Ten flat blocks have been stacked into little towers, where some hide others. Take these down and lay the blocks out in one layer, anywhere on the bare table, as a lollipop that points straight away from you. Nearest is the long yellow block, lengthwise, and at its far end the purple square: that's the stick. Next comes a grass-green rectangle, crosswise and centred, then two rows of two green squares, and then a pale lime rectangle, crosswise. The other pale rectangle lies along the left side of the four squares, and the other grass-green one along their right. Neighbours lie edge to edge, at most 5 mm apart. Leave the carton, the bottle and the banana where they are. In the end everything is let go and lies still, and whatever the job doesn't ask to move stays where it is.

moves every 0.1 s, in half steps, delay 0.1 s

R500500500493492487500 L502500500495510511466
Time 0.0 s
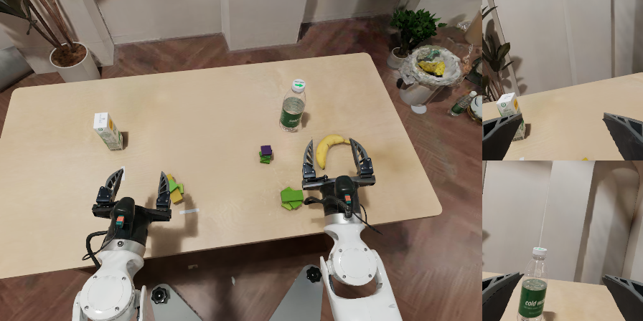C562 R552646341496487599599485502079e566648199 L449651323501516599599513496080e454646181

R498502500487486474500 L502502500489518523466
R504496498486484468500 L498496502489522529478
R502498498483482470500 L500496504489522529495
R504496498484482468500 L500496504488522531500
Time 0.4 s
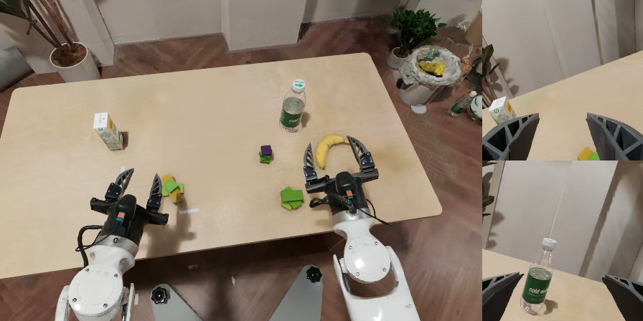C562 R551647341485499599594470514079e573647199 L450652323511525596595527482046e445645183

R504496500486484468500 L504496504489524529500
R504496500486484468500 L506496505489524529500
R504494500486482468500 L503498506489522529500
R504490502487482468500 L507498507487522529500
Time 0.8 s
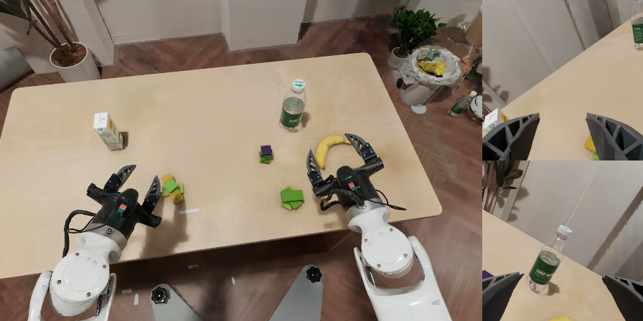C562 R551648340473518594581451533079e586644203 L451652324521538590581545462046e430641189

R506492503487484468500 L507500507487522529500
R504494502486482468500 L505500507489524529500
R500496502485482470500 L505504507489524529500
R502494504487482468500 L503508508489522529500
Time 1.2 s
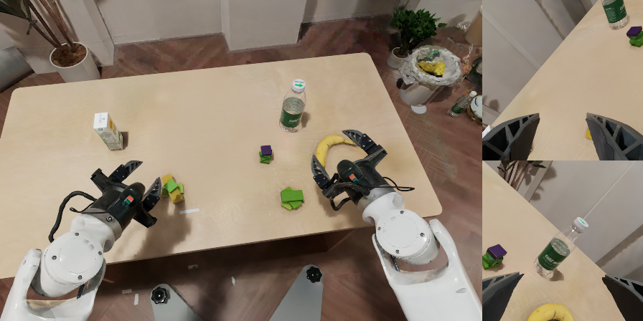C562 R552649340467536588564440548079e597638210 L452653325527551582562556445046e418635197

R502498502486482468500 L505510509487522529500
R504498502486482468500 L505512509487522529500
R504500504486482468500 L505512509489522529500
R506502505486484468500 L505516509489522529500
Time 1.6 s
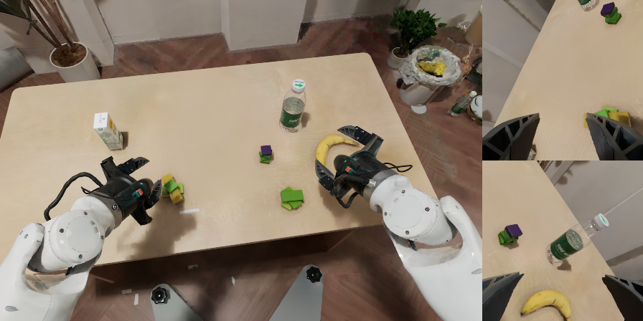C562 R552650339466551579546436561079e605632219 L454655326527563573543560433046e411630205

R507502505486484468500 L505518509489524529500
R506500505487482470500 L505518509489524529500
R507502507487482468500 L505518509487522529500
R507502507486482468500 L505518511487522529500
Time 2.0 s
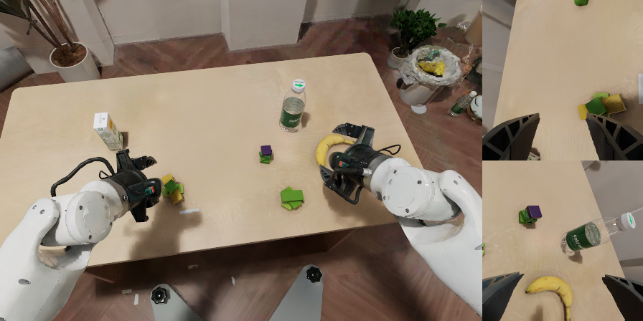C562 R553653339469567567523436574079e611623229 L455659327525574562518560422046e408624215

R505500507486484468500 L505518511489522529500
R505498509487484470500 L507520509489522527500
R503500508487482470500 L509520507487524527500
R503500508487482470500 L507520509487522529500
